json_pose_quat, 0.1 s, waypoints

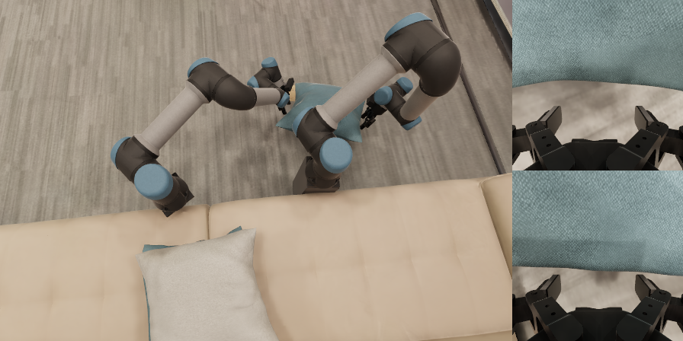R 296 -657 227, -13 39 -91, 83 -46 -32, 85. L 476 -287 166, -49 -32 -81, -83 45 32, 85. Camera -294 10 1534, 30 -5 -95, -15 -99 0
{"right": {"position": [0.296, -0.657, 0.227], "rotation": [0.208, -0.854, -0.476, -0.039], "gripper": 0.085}, "left": {"position": [0.476, -0.287, 0.166], "rotation": [0.306, 0.524, -0.795, 0.001], "gripper": 0.085}}

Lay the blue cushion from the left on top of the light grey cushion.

{"right": {"position": [0.298, -0.621, 0.253], "rotation": [0.203, -0.864, -0.460, -0.030]}, "left": {"position": [0.490, -0.268, 0.186], "rotation": [0.313, 0.516, -0.797, 0.004]}}
